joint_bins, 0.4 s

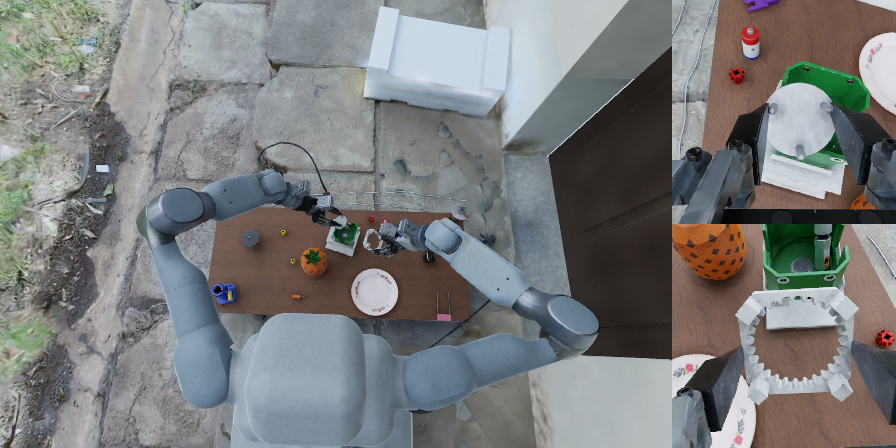R joints 12 19 -69 109 47 -26 -34, 408 -158 318, 16 55 -82, 96 -29 0, 70. L joints -37 -66 113 -78 -85 -8 40, 481 -33 322, -10 -71 -69, -99 2 12, 40. Camera 70 -38 1529, 31 1 -95, 3 -100 0

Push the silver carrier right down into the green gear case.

128 128 128 128 128 128 128 144 108 121 122 93 106 189 78 69
